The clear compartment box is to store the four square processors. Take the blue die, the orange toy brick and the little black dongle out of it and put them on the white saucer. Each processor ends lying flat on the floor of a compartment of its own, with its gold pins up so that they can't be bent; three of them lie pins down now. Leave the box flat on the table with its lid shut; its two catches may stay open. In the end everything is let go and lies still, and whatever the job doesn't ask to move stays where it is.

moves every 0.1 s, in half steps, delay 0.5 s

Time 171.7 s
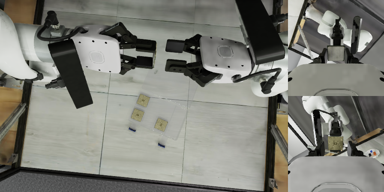C586 R514596280400500509492450414053e613533271 L509596280600500491504414551040e404535283

R494502498
R484502499
R474500500
R472500500500502500500
R474500500
R484500497
R492500501
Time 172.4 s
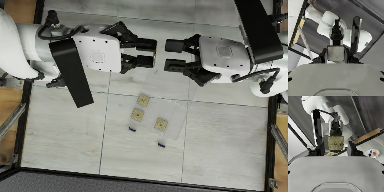C586 R513596280400500509492450414053e613534272 L509596280600499491504414551040e404535283

R496500500500500500477
R498500500500500500477
R500500500500500500483
R500500500500500500490
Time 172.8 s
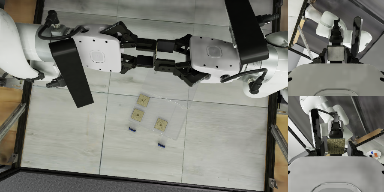C586 R508596280400500510491450414053e611535271 L509596280600499491504414551040e404535283

R500500500500500500491
R500500500500500500491
hold
hold
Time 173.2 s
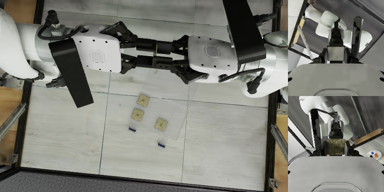C586 R507596280400500510491450414040e610535272 L509596280600499491504414551040e404535283

hold
hold
L500500500500500500514
L500500500500500500513
L500500500500500500511
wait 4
